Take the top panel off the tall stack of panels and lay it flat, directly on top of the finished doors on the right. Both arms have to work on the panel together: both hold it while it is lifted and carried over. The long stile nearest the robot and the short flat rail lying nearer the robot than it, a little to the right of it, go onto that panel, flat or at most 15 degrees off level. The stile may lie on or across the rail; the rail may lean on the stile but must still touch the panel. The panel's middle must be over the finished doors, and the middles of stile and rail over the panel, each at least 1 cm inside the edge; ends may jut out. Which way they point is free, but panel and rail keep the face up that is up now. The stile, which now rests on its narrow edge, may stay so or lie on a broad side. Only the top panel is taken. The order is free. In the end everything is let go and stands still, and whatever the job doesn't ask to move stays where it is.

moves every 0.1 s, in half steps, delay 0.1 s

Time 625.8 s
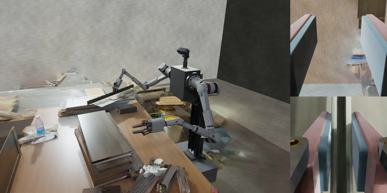C521 R401701797462577449420500560011e500690826 L480656502407500464500600500031e629702550 E500535

R500514500
R500510500
R500504500
hold
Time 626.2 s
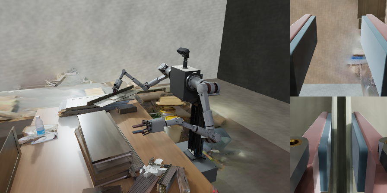C521 R400703798462577449420500560011e501691826 L480656502407500464500600500031e629702550 E500535

hold
hold
R500500500500502500529
R500500500500502500529
R500500500500500500519
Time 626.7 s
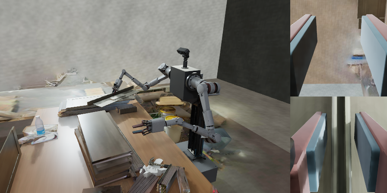C521 R400703797461577449420500560027e501691826 L480656502407500464500600500031e629702550 E500535

hold
hold
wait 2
R504492506
R507486509
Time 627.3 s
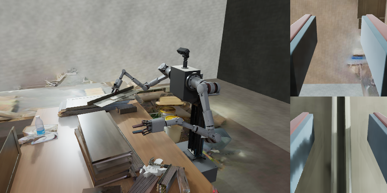C521 R400702797462577449420500560038e501691826 L480656502407500464500600500031e629702550 E500535

R514472520
R519458529
R525440540
R533428547
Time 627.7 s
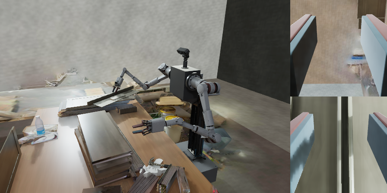C521 R404696802462577449420501560038e501688829 L480656502407500464500600500031e629702550 E500535

R533428549
R531432548
R522448536
R515464523
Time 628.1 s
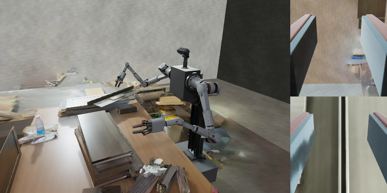C521 R412682812462577449420500560038e500682835 L480656502407500464500600500031e629702550 E500535

R506484511
R499496504
R500498500
hold
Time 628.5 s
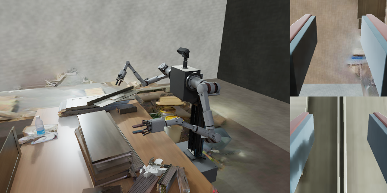C521 R413678813462577449420500560038e499680837 L480656502407500464500600500031e629702550 E500535

hold
hold
hold
hold
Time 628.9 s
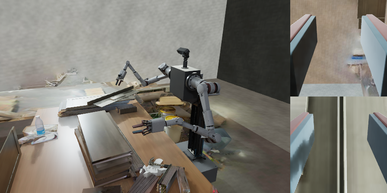C521 R413678813462577449420500560038e499680837 L480656502407500464500600500031e629702550 E500535

hold
hold
hold
hold
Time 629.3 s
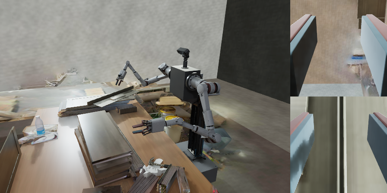C521 R413678813462577449420500560038e499680837 L480656502407500464500600500031e629702550 E500535

hold
hold
hold
hold
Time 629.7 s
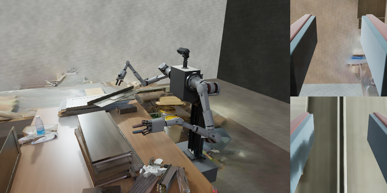C521 R413678813462577449420500560038e499680837 L480656502407500464500600500031e629702550 E500535

done
